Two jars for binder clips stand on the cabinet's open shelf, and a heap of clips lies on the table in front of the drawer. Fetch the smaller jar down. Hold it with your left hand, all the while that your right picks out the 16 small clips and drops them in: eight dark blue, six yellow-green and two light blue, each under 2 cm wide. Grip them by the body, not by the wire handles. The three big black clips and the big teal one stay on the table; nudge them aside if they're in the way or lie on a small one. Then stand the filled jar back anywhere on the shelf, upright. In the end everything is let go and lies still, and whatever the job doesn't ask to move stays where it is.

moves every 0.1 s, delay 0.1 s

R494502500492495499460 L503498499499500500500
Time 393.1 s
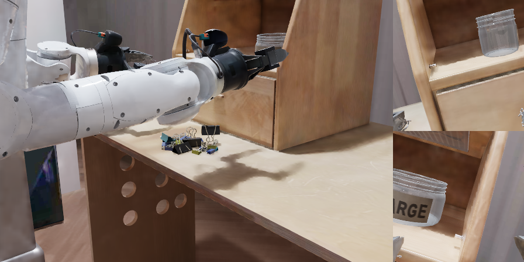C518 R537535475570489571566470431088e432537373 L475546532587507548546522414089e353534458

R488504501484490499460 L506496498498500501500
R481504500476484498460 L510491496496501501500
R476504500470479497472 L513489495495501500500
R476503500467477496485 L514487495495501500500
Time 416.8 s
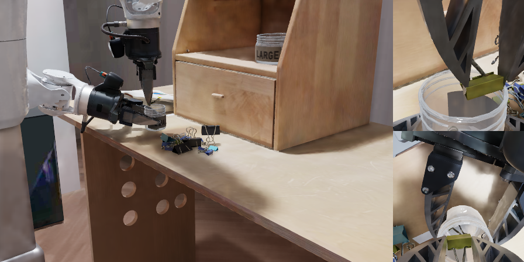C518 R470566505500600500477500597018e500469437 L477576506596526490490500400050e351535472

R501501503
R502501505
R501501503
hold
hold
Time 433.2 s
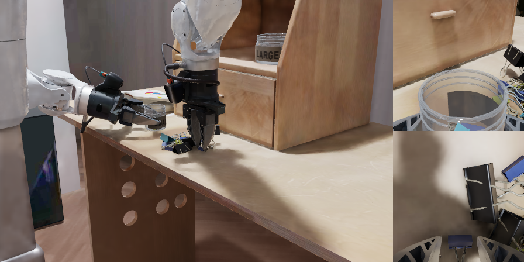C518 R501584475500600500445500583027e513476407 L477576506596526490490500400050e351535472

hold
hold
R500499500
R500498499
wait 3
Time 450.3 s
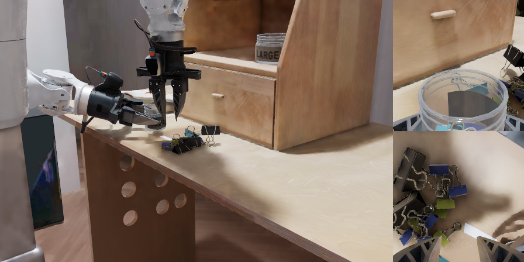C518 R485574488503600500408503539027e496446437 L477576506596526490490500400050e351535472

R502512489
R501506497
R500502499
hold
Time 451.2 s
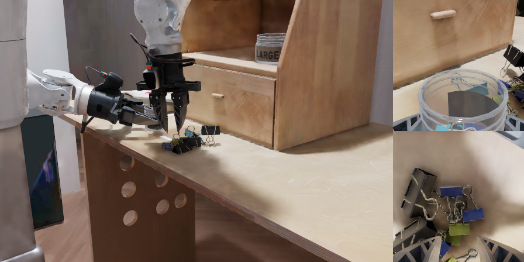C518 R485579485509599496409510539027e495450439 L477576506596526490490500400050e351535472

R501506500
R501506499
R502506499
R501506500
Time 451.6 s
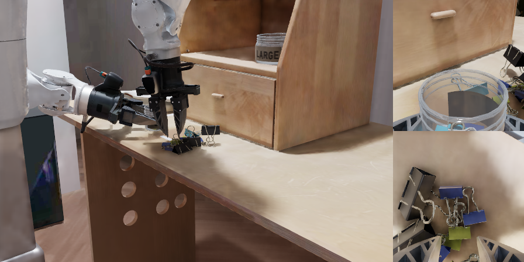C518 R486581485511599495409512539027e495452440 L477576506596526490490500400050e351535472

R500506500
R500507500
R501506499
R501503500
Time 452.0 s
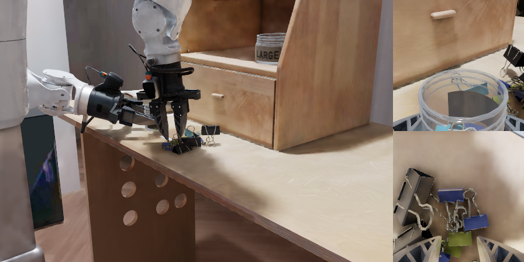C518 R486584485511599495409512539027e495453441 L477576506596526490490500400050e351535472

hold
hold
hold
hold
R499500500500500500485
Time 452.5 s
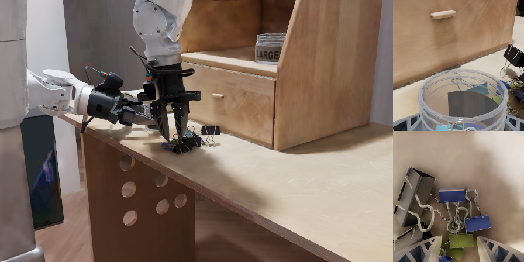C518 R486584485511599495409512539027e495454441 L477576506596526490490500400050e351535472

R499500500500500500485
R500500500500500500492
R500500500500500500495
R500500500500500500495
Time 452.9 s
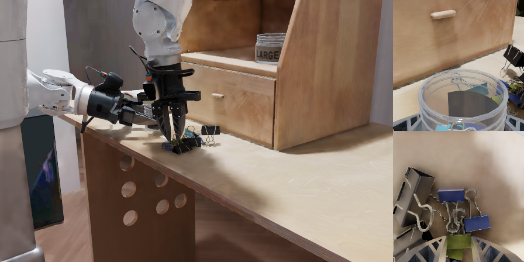C518 R486584485511599495409512539017e495454441 L477576506596526490490500400050e351535472

R500500500500500500495
R501492502500500500505
R501484505
R499466506500498500500
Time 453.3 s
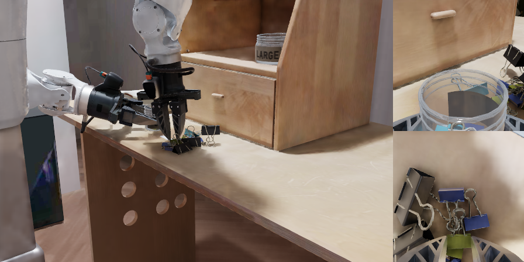C518 R486581486511599495409512539017e494451440 L477576506596526490490500400050e351535472

R496452505501497501500
R490455520502494503500
R485464532502491504500
R480480543503489505500e495506509
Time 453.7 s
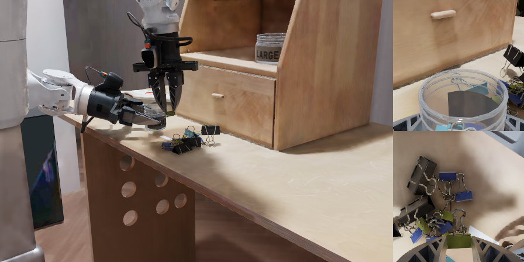C518 R481565492507600496405507531017e493444439 L477576506596526490490500400050e351535472

R480491548503488505500e495519516
R480502539502491506500
R485506531502493504500
R494507516501497502500
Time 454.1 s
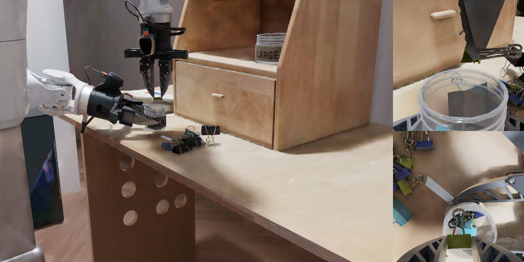C518 R475564508501600500401501517017e490449443 L477576506596526490490500400050e351535472

R497507506
R500504501
hold
hold
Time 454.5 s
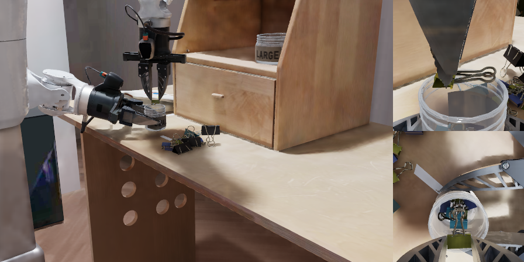C518 R474566509500600500401500517017e490451445 L477576506596526490490500400050e351535472

hold
R501497499500499500514
R501493498500499500512
R506496478500494500507
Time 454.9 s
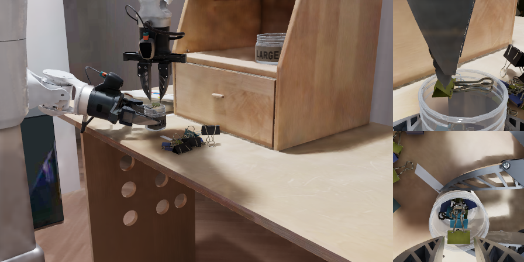C518 R474565509500600500401500516029e491451443 L477576506596526490490500400050e351535472

R511501460500489500500
R511513452499487501500
R509523455499486501500
R507525461499488501500e513505485
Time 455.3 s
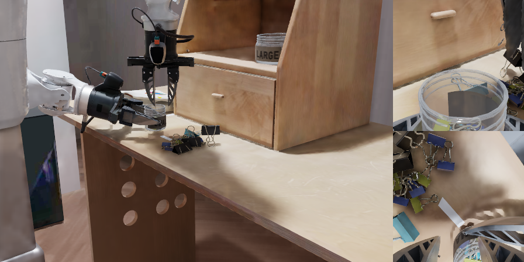C518 R480569493501600501400501497029e498449435 L477576506596526490490500400050e351535472

R505522467499491501500e508503490
R504516480499495500500
R502512489499498500500
R500506496
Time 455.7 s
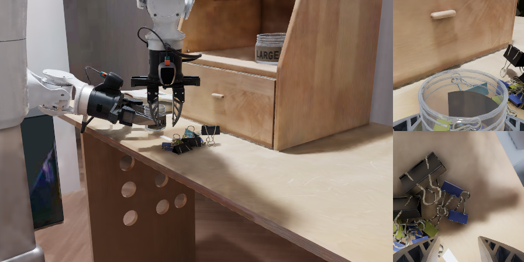C518 R481576484500600500401500488029e501451432 L477576506596526490490500400050e351535472

R500502498
hold
hold
R501503500
R501506500
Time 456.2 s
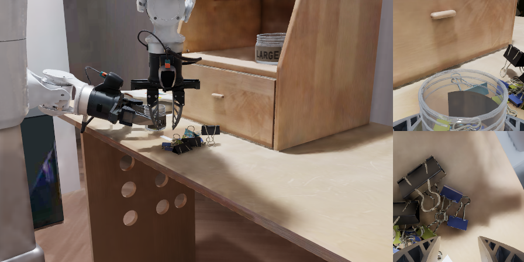C518 R481577484500600500401500487029e501452432 L477576506596526490490500400050e351535472

R501506499
R500506499
R501506500
R500505500
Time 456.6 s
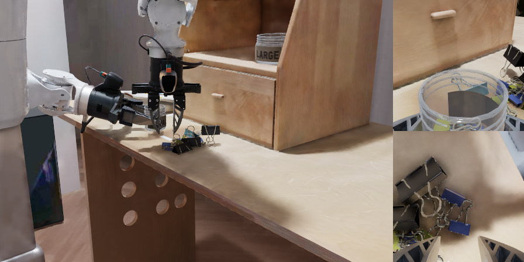C518 R482580484500600500401500488029e501454432 L477576506596526490490500400050e351535472

R500506500
R500507501e496502506
R500506500e496501506
R501506500
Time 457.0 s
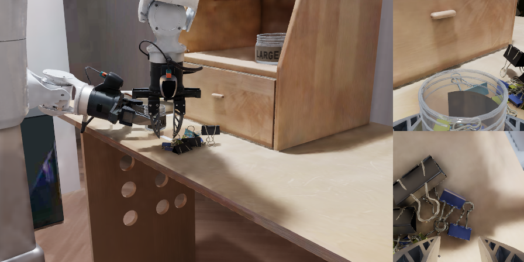C518 R481582484500600500401500487029e501455434 L477576506596526490490500400050e351535472

R501506500
R500506500
R500503500
hold
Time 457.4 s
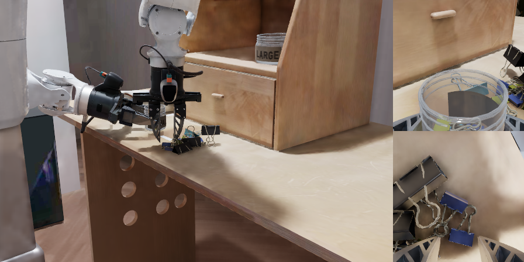C518 R482584484500600500401500488029e500456434 L477576506596526490490500400050e351535472

hold
hold
R500500500500500500484
R500500500500500500484
R500500500500500500491
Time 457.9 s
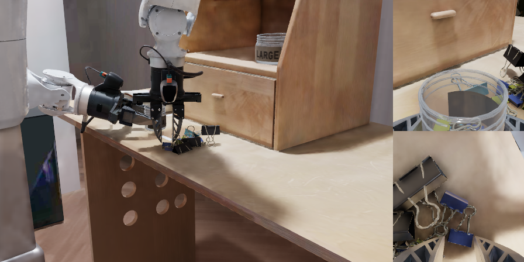C518 R482584484500600500401500488019e500456434 L477576506596526490490500400050e351535472

R500500500500500500494
R500500500500500500494
R500500500500500500494
R500492500500500500504
R500484500
R500464501
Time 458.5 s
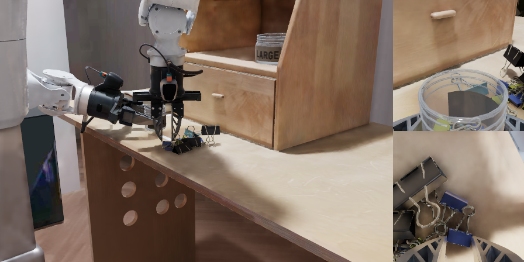C518 R482582484500600500401500487019e500453433 L477576506596526490490500400050e351535472

R500449502
R495453521
R490464536501501500500
R486481549
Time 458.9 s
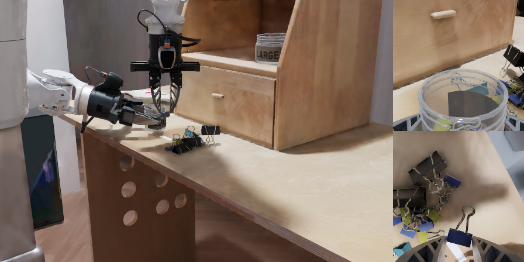C518 R479565490500600499401499488019e497445434 L477576506596526490490500400050e351535472

R486493554
R486502544500501500500e473511534
R489505535e475509528
R498507518
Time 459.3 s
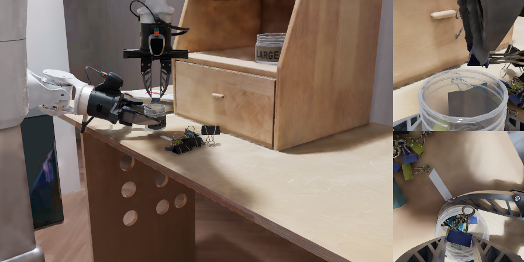C518 R474564508500600500401500489019e489447444 L477576506596526490490500400050e351535472

R501508506
R501505500
Re496497502
Re496496501
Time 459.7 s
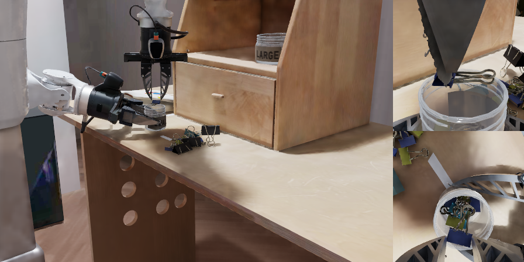C518 R474566510500600500401500489019e486449447 L477576506596526490490500400050e351535472

hold
hold
hold
hold
R501496497501502500514
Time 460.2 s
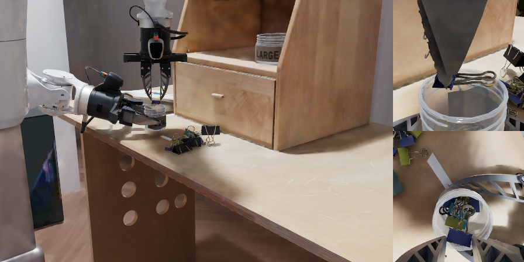C518 R474566510500600500401500489019e486448447 L477576506596526490490500400050e351535472

R501492494502503500510
R506497470507514499505
R510503447512525498500
R512513430510527497500
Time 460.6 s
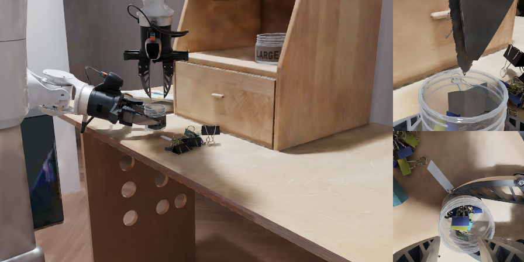C518 R478565501503599512401502512029e491443439 L477576506596526490490500400050e351535472

R508518430509526498500
R505518439508521499500
R503515449506517500500
R501514468503511500500
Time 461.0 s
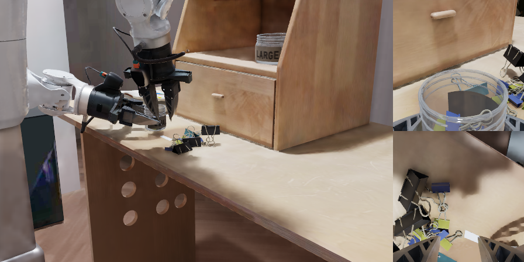C518 R482570478512596524410500544029e500440426 L477576506596526490490500400050e351535472

R500513481501505500500
R500507493e506509496
R499504496e504505496
R498501499
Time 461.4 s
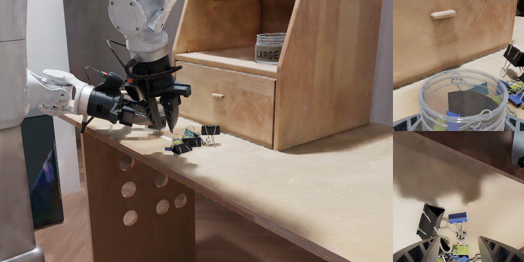C518 R482574473514596524412500548029e502443424 L477576506596526490490500400050e351535472

hold
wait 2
R500502500500496500500
R501504500499491500500
R504506499499491499500
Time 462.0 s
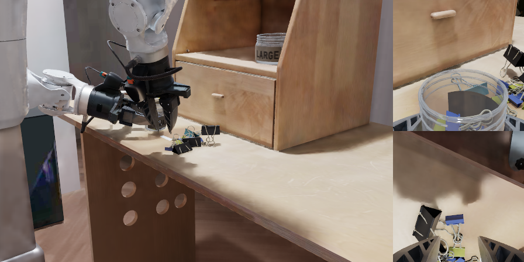C518 R481574474511596525409500542029e503443424 L477576506596526490490500400050e351535472

R505506500500493498500
R502505499499495499500
R501506499
R501507501
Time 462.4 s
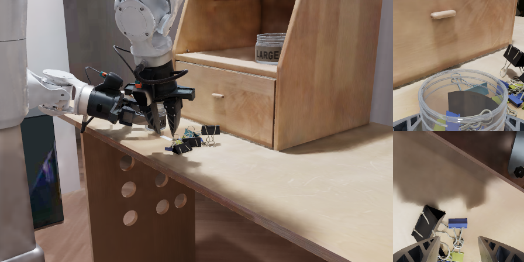C518 R483576474511596525406502535029e502444425 L477576506596526490490500400050e351535472

R501507501
R501507501
R501508501
R501507501
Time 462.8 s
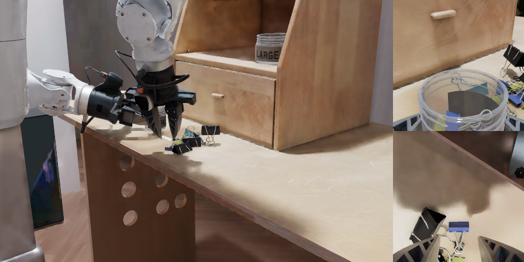C518 R483579474511596525406502535029e502446426 L477576506596526490490500400050e351535472

R501507501
R501508502
R501507501
R501507501
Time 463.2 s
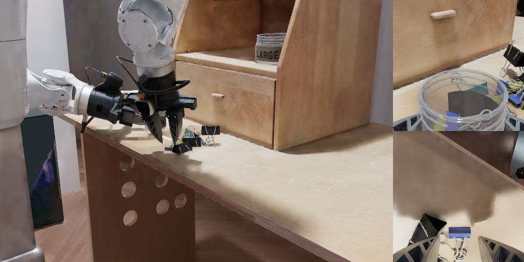C518 R483581475511596525406502535029e502448428 L477576506596526490490500400050e351535472

R501508501
R500507501
R500504501
R500502500
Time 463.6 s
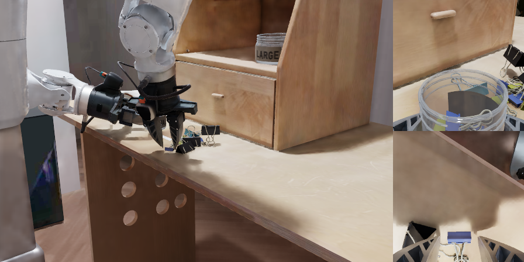C518 R484584476511596525406502535029e502450429 L477576506596526490490500400050e351535472

hold
hold
R500501500500500500484
R500501500500500500484
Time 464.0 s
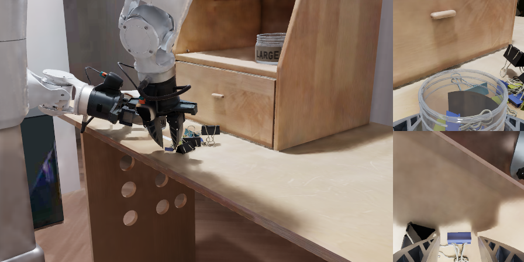C518 R484584476511596525406502535021e502450429 L477576506596526490490500400050e351535472

R500500500500500500491
R500500500500500500495
R500500500500500500495
R500500500500500500495
R499491497500501500505
R498482495
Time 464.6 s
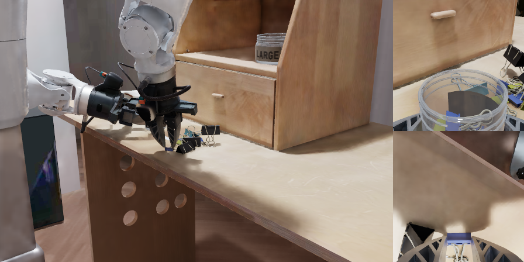C518 R483583475511596525407502535017e502447427 L477576506596526490490500400050e351535472

R495460494498505502500
R492443493496508503500
R487453524495514504500
R483472550493519506500e491502519
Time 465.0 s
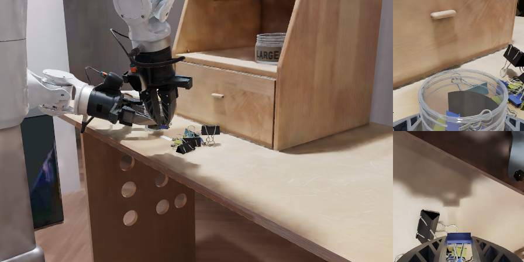C518 R480567474509598515413501549017e500440425 L477576506596526490490500400050e351535472

R481485567494519507500e490520535
R480493568493520508500
R484499557494516506500
R488502547496513504500
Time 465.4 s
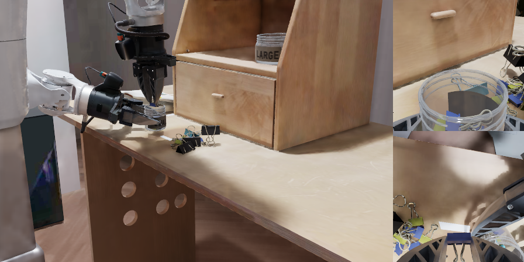C518 R473563498502600502429500571017e495445436 L477576506596526490490500400050e351535472

R494506525498507503500
R498507511e501514505
R500505501
hold
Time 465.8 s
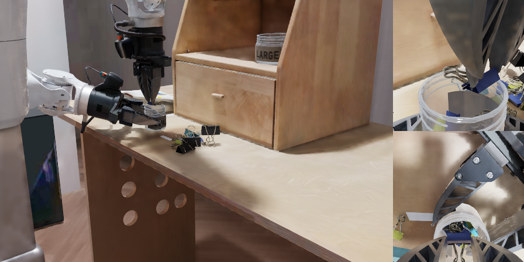C518 R471566504500600500434500575017e492451442 L477576506596526490490500400050e351535472

hold
hold
R502496499500499500540
R503493497501498499540
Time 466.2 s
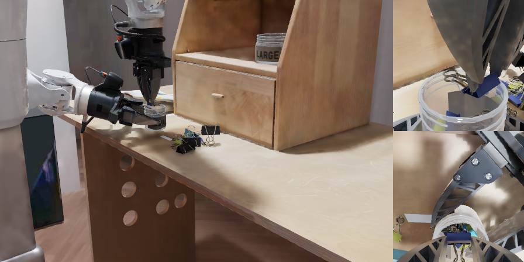C518 R471565504500600500433500575030e494450441 L477576506596526490490500400050e351535472

R515495485505488497529
R525498474508478496510
R529504463507475496500
R527507463507475496500
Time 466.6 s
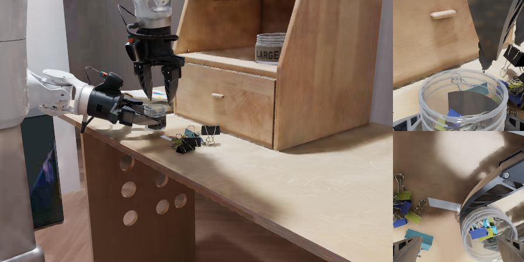C518 R480564497504599512416497554059e499447431 L477576506596526490490500400050e351535472

R527510461506475496500e523499456
R527510462506476496500e522503454
R521510467506480498500
R518509471504484498500
